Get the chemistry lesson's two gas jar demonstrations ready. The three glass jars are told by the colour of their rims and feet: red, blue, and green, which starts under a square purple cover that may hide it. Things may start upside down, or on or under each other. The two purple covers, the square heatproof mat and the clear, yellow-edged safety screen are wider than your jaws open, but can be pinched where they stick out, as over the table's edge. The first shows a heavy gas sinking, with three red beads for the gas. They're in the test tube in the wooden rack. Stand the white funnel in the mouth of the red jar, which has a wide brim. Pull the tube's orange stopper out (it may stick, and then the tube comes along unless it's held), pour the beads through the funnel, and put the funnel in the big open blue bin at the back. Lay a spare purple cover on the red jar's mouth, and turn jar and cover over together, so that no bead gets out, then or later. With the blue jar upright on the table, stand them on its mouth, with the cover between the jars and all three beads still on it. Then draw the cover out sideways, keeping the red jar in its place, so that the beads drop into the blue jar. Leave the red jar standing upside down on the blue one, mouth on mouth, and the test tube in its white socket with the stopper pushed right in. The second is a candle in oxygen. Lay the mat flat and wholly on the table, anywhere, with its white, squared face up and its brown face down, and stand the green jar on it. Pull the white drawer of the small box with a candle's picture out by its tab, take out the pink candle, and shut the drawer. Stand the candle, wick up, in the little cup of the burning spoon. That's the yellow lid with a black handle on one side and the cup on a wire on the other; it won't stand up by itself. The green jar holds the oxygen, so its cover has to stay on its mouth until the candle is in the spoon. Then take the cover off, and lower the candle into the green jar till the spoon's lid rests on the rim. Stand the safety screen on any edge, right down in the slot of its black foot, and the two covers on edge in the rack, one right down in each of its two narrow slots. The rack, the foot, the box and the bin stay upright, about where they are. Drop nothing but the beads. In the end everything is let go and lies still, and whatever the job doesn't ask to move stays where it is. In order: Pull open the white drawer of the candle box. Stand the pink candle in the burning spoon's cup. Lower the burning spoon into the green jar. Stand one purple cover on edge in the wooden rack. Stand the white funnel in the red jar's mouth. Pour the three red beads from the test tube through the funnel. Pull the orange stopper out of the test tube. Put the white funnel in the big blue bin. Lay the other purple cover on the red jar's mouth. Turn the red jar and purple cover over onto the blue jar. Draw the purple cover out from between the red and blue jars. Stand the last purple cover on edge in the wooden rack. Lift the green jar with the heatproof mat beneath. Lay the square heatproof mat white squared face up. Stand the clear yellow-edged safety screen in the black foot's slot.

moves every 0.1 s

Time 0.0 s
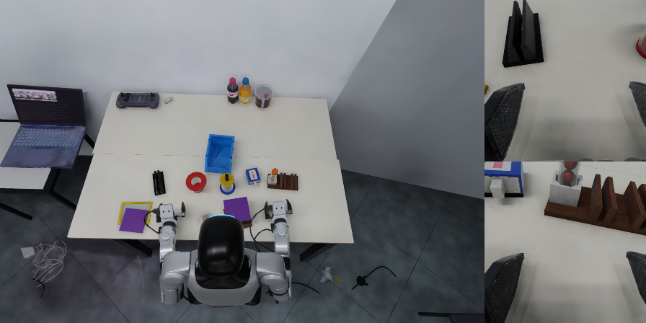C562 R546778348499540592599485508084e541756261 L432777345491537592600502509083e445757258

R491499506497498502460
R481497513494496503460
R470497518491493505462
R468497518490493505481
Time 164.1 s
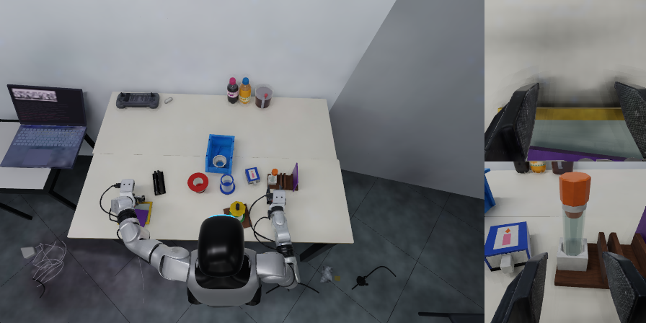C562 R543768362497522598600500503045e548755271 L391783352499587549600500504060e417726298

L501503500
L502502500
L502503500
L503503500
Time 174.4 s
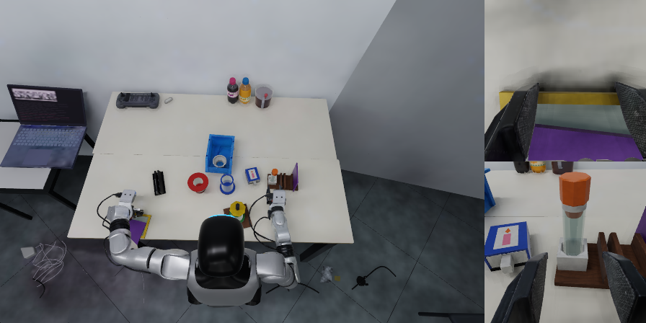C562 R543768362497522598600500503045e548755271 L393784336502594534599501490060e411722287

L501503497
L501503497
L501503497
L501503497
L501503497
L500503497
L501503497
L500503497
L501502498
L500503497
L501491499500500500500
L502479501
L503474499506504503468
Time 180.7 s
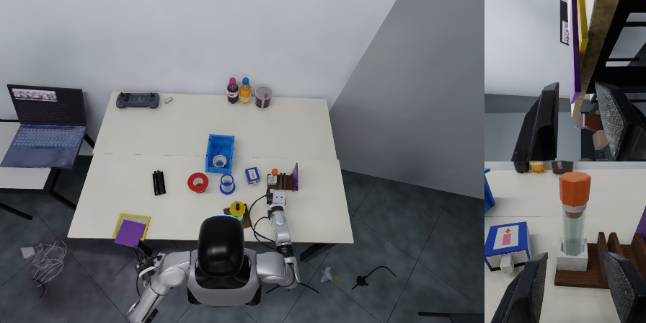C562 R543768362497522598600500503045e548755271 L399783300448500585500600500028e428739244

L492501507
L492500507
L492500507
L494500504
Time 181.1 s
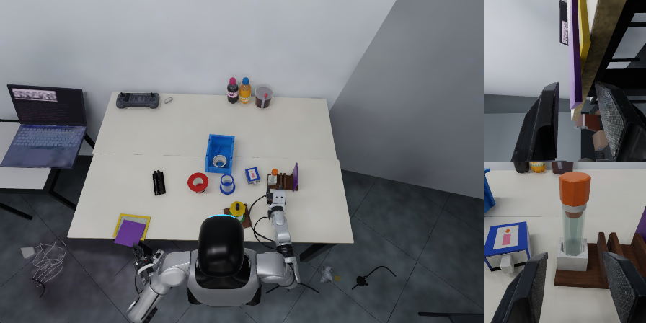C562 R543768362497522598600500503045e548755271 L398783303448500585500600499028e427739245

L496500502500498500471
L497500500500498500471
L497499500500499500484
L498501500
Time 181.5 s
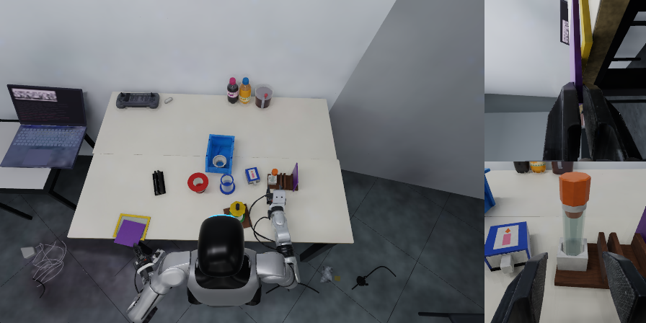C562 R543768362497522598600500503045e548755271 L397783303447500585500600500005e427740245

L498501500
hold
hold
hold
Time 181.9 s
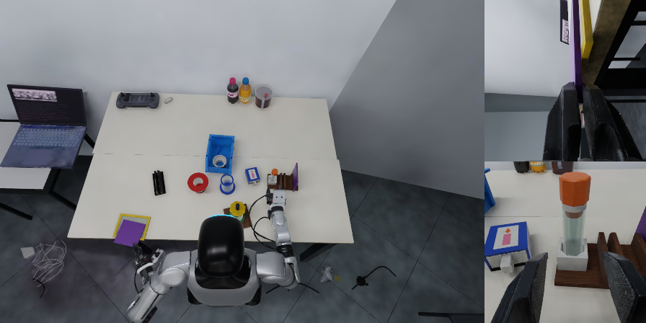C562 R543768362497522598600500503045e548755271 L397783303447500585500600500005e426739245

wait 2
L503487503500502500496
L506475506500504500496
L519466518501511500496
L529463530504517500496
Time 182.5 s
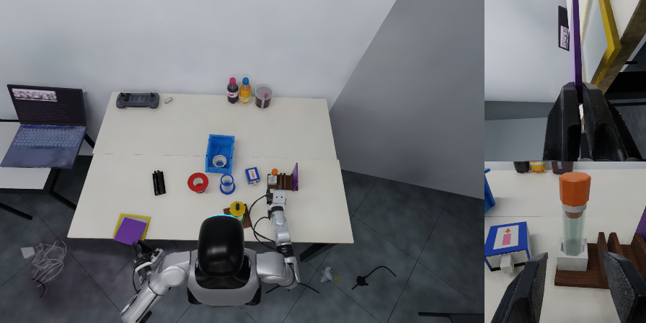C562 R543768362497522598600500503045e548755271 L399777305453504588501600496005e424733243

L536463537504522501496
L539464537503524501496
L538468535503522500496
L536473532503520500496
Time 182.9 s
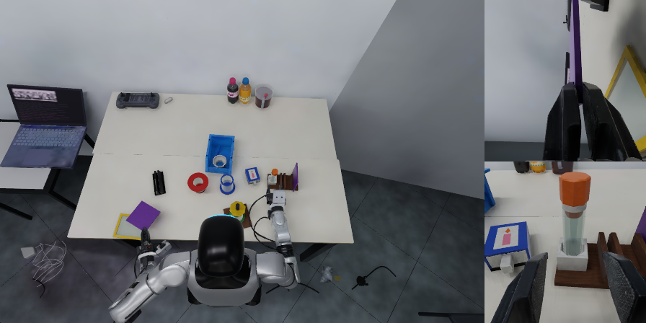C562 R543768362497522598600500503045e548755271 L411767317477504597500600496005e418726246

L529478525504516500496
L529481526504517500496
L532483528504518499496
L531485526503516499496
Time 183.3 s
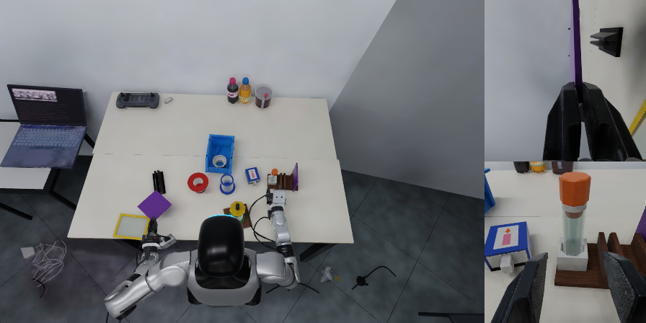C562 R543768362497522598600500503045e548755271 L419762326495503600499600497005e415725251

L532489525503516499496
L534492526502517499496
L533493525502517500496
L532496524501516500496
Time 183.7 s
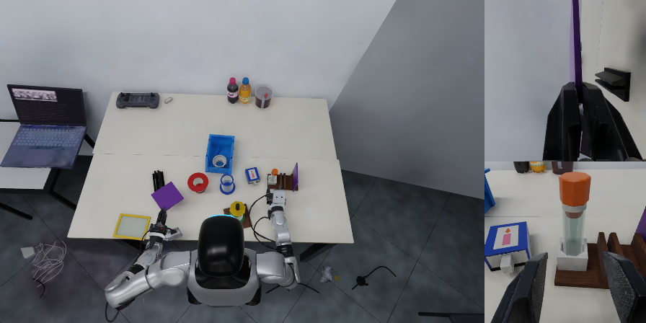C562 R543768362497522598600500503045e548755271 L429761334513503599500600497005e413726257

L533498525501517500496
L532497525502517500496
L529498522501516500496
L526498519501513500496
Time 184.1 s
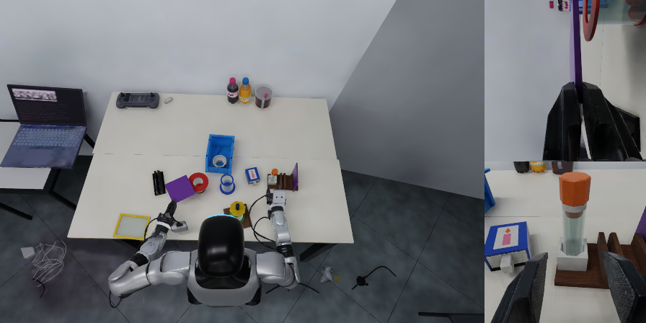C562 R543768362497522598600500503045e548755271 L439761343531503595499600497005e412730265

L523497516501512500496
L520497513502510500496
L515496510502507499496
L512495509503506499496
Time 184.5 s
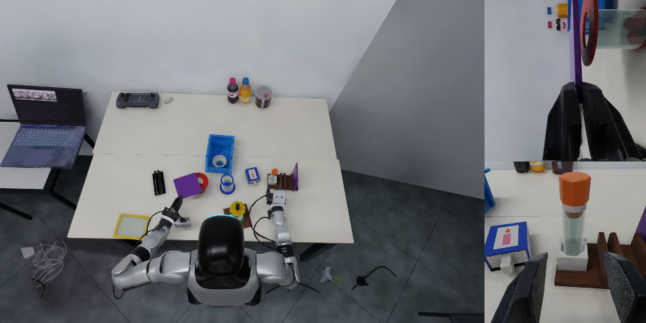C562 R543768362497522598600500503045e548755271 L444762347540504592499600496005e413732269

L511494508503505499496
L511493508503505499496
L511493508503505499496
L510492508503505499496
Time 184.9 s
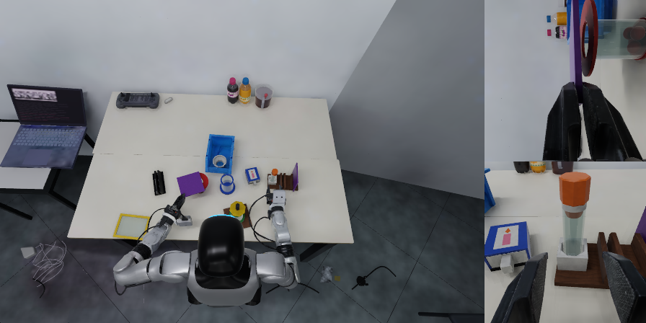C562 R543768362497522598600500503045e548755271 L447762349544504590499600496005e413733272

L510492508503505499496
L509492507503504499496
L507492505504503499496
L505492504504502499496
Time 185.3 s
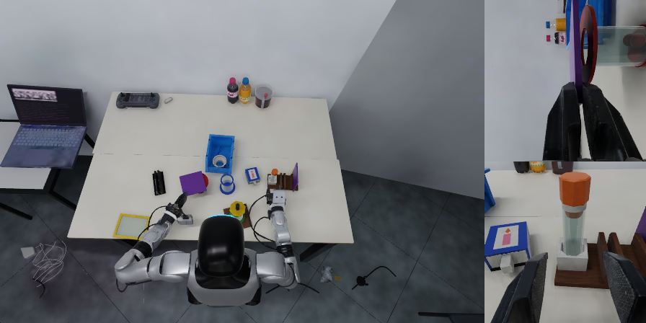C562 R543768362497522598600500503045e548755271 L448763350547505588499600495005e413734273

L504491503504502499496
L504489504504501499496
L504489503504501499496
L504489504505501499496
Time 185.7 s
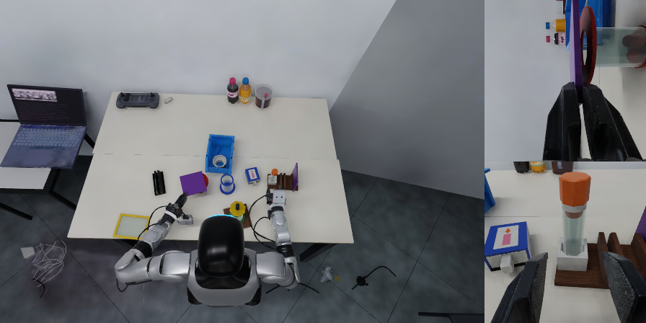C562 R543768362497522598600500503045e548755271 L449763351547505588499600495005e413734274

L504490503504501499496
L502493502503501499496
L501496501
L500498501
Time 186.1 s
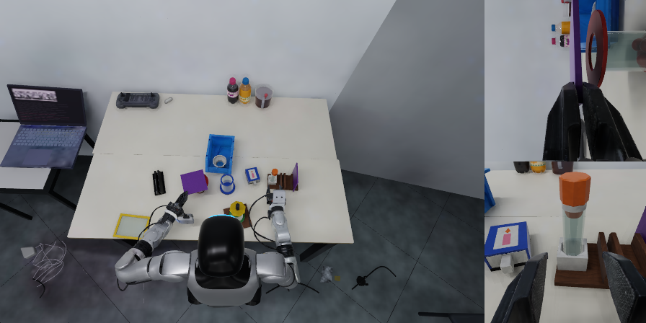C562 R543768362497522598600500503045e548755271 L450761351548502588500600498005e414734274

hold
hold
hold
hold
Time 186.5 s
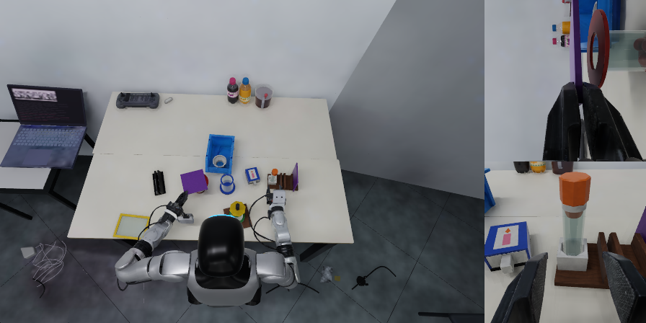C562 R543768362497522598600500503045e548755271 L449761351548501588500600499005e414735274

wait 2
L503504502
L506507504
L507510504
L505510502
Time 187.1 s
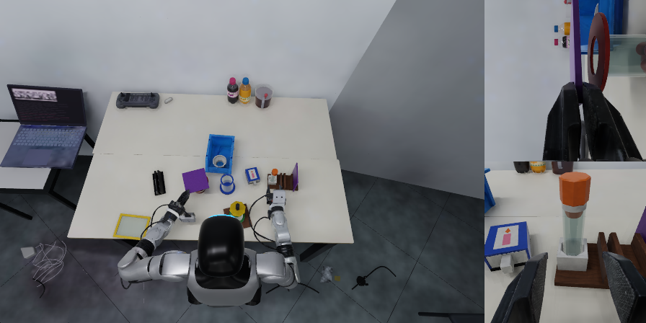C562 R543768362497522598600500503045e548755271 L451761353548500588501600500005e415737275

L503510501
L503510501498500502496
L503511501
L503511500
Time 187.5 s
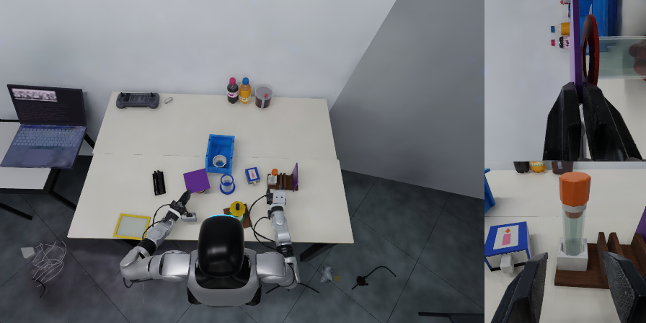C562 R543768362497522598600500503045e548755271 L452764354548501588499600499005e416738276

L502510499
L501507499
L501504499
L501503499
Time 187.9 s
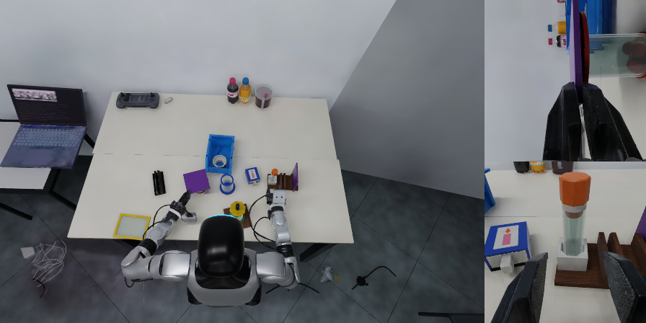C562 R543768362497522598600500503045e548755271 L451765354547502588498600499005e416739277

L502502498
L502502498
L502501499
L502501499
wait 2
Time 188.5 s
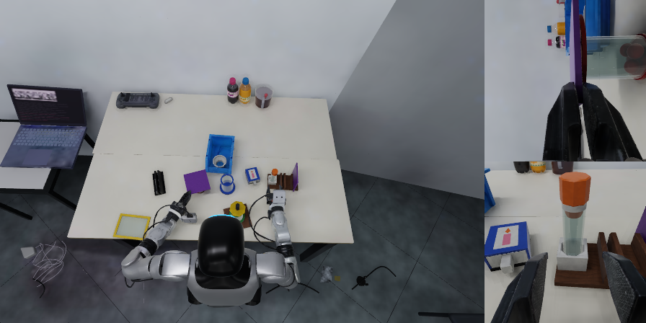C562 R543768362497522598600500503045e548755271 L452766354548502588498600499005e416739277

hold
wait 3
L500502500500500500518
L500504500500500500518
L499503500500500500513
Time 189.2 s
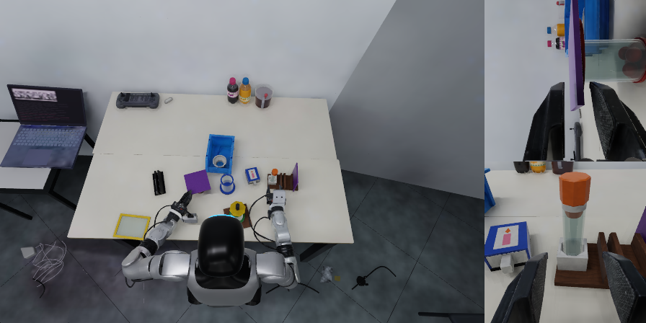C562 R543768362497522598600500503045e548755271 L453766353548502588499600498020e417739277

L498502500
L500501504
L501501507
L502501508
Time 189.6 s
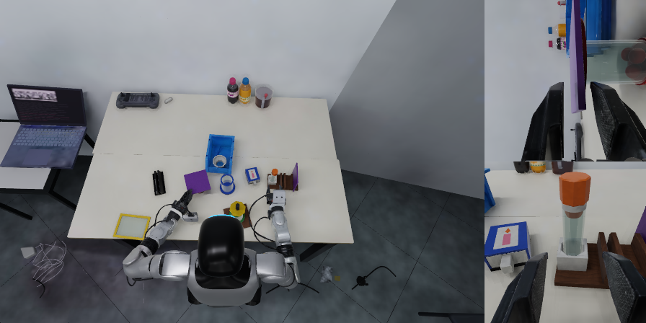C562 R543768362497522598600500503045e548755271 L453766355548501588499600499021e417740278

L502502507
L502502507
L502502508
L501503506
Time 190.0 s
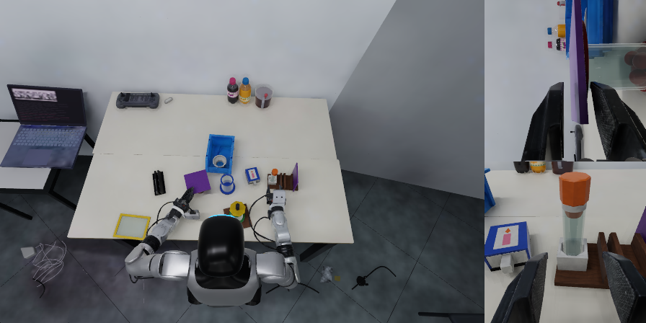C562 R543768362497522598600500503045e548755271 L455766357548501588499600499021e418741280

L500502503500499500479
L499502501500499500479
L499501501500500500490
L498501500500500500492
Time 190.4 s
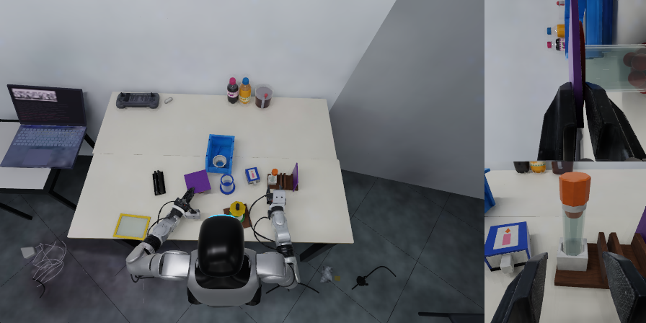C562 R543768362497522598600500503045e548755271 L455767358548501588499600499009e419741280

L498501501500500500492
L498500501500499501492
hold
hold
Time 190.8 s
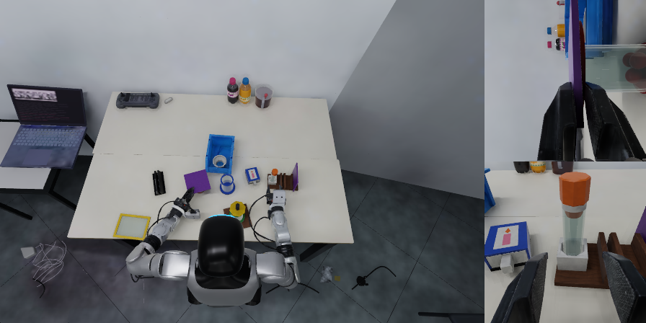C562 R543768362497522598600500503045e548755271 L455767358548501588499600499009e419741280

hold
hold
hold
hold
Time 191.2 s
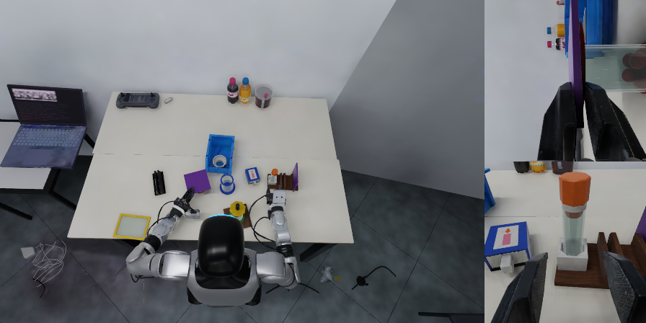C562 R543768362497522598600500503045e548755271 L455767358548501588499600499009e419741280

hold
hold
hold
L501489499499500498492
L502478498497500496492
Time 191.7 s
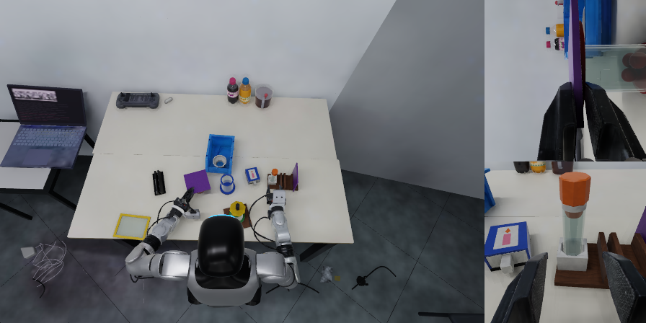C562 R543768362497522598600500503045e548755271 L455766357548504588498600497009e418741279

L505475497494498490492
L509473498493497484492
L511476498491496480492
L511477497490496479492
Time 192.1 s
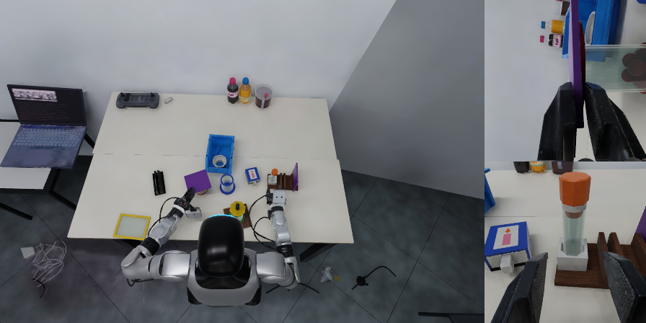C562 R543768362497522598600500503045e548755271 L457761355545508589513598484009e416739276

L511477497490496479492
L511478496490496478492
L511479496490497478492
L510480496490498478492
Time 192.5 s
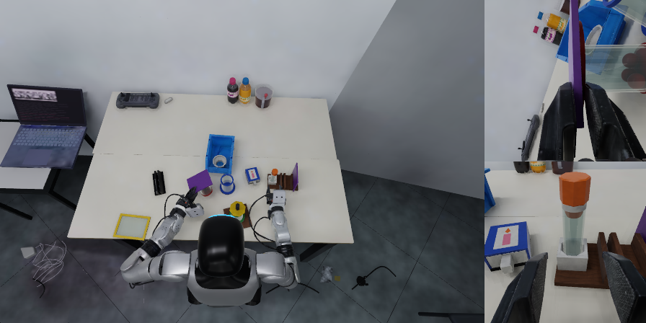C562 R543768362497522598600500503045e548755271 L460756354542512590536589471009e416739274

L509480497489499478492
L509481497489500478492
L508483498489500478492
L507484498490501478492
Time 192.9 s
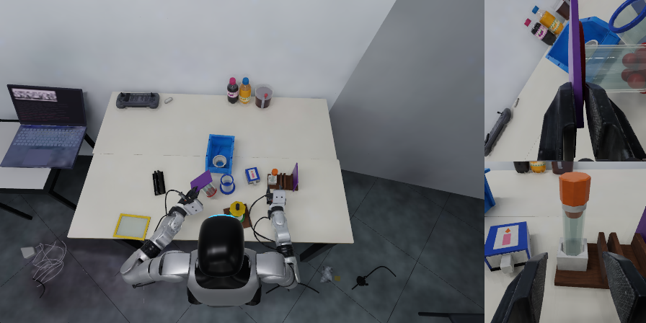C562 R543768362497522598600500503045e548755271 L462753352544517588555572459009e417739273

L506485498490501478492
L506485498490502478492
L506485498490502478492
L506485498490502477492
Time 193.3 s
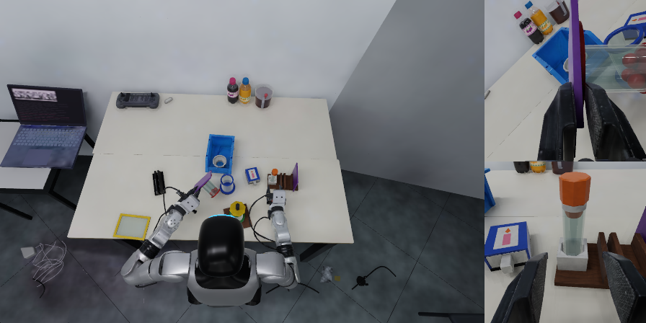C562 R543768362497522598600500503045e548755271 L463750351549519585569550449009e417740273

L506485498490502477492
L505485499490502477492
L505486499490502478492
L505486500490502478492
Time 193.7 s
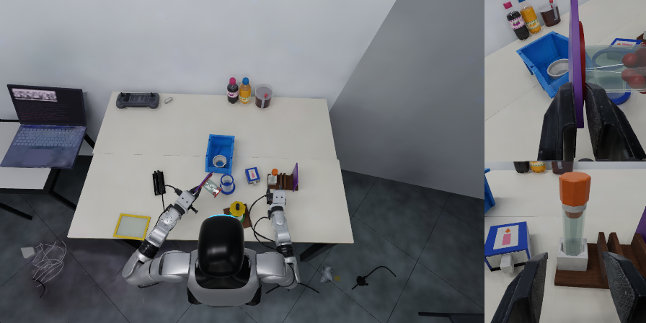C562 R543768362497522598600500503045e548755271 L465748350555519581578524442009e418741273

L506487502490502479492
L506488503489502479492
L506491504488501479492
L506492505487501479492
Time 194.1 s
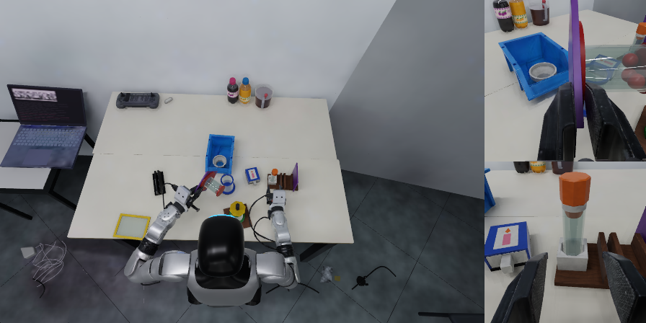C562 R543768362497522598600500503045e548755271 L467745351561518577579497439009e419742275

L506494506487501479492
L506495508486501480492
L506496509486501480492e503501513
L507496509485501480492
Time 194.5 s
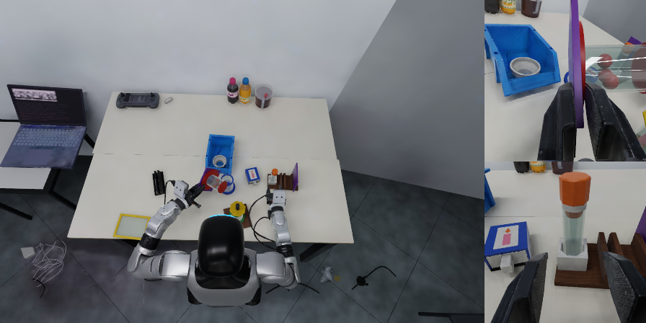C562 R543768362497522598600500503045e548755271 L469745353565518574575470441009e420743279

L508497508485501480492
L510498507485502480492
L510498508485502480492
L509498508485502480492
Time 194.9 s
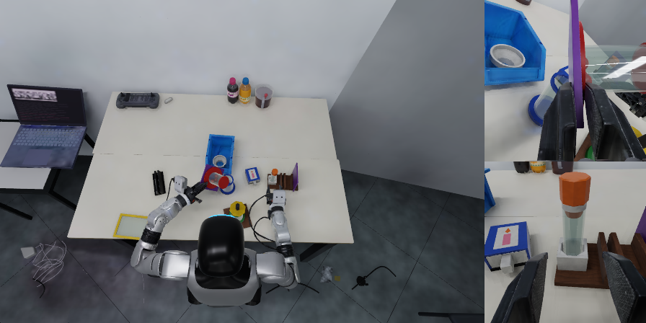C562 R543768362497522598600500503045e548755271 L471745355570517570565445448009e421744283

L509499508485502480492
L510500507485503480492
L511501507484503480492
L511503506484504481492
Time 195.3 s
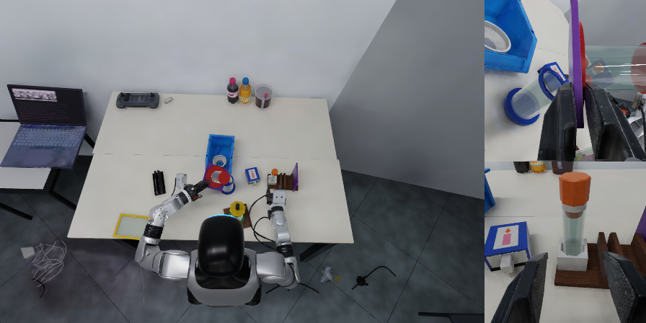C562 R543768362497522598600500503045e548755271 L474747357574515565551424460009e424745287

L511504505484504481492
L511505505484504481492e516509512
L512505504485505480492e519510512
L511505504485505480492
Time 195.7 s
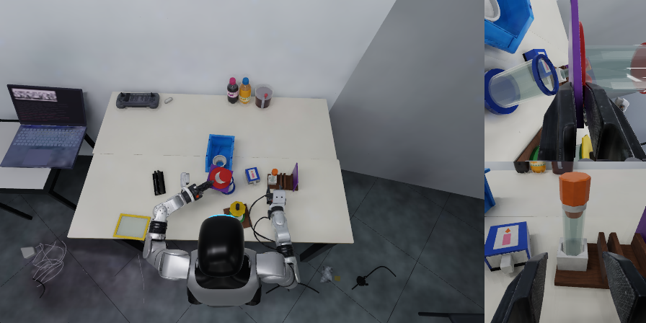C562 R543768362497522598600500503045e548755271 L477751359580513559533409475009e429748291

L508505505486504482492
L510503503487504483492
L510501502491504486492
L511499501492504488492e517505510
